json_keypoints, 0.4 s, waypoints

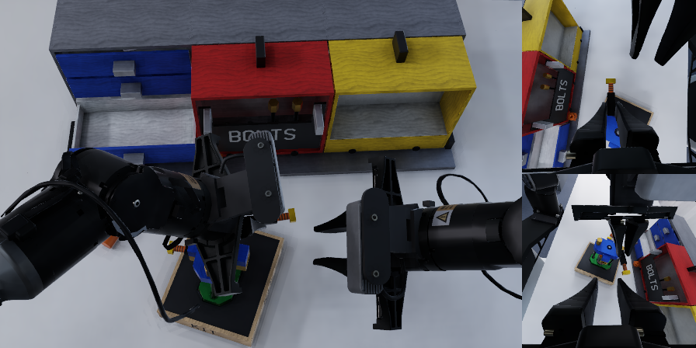R 209 -50 209, 22 71 -67, 95 0 31, 27. L 246 28 189, 27 -50 -82, -96 -16 -22, 11. Camera -9 17 755, 48 0 -88, 1 -100 0
{"right": {"points": [183.6, -135.2, 289.8, 187.2, -50.2, 202.0, 231.8, -50.0, 216.5]}, "left": {"points": [213.8, 87.8, 287.4, 231.1, 25.2, 185.2, 261.4, 30.2, 192.2]}}

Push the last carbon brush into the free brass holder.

{"right": {"points": [183.5, -135.1, 290.0, 187.2, -50.1, 202.2, 231.5, -49.9, 216.7]}, "left": {"points": [195.5, 85.1, 291.3, 214.7, 21.6, 190.4, 239.1, 23.2, 197.2]}}
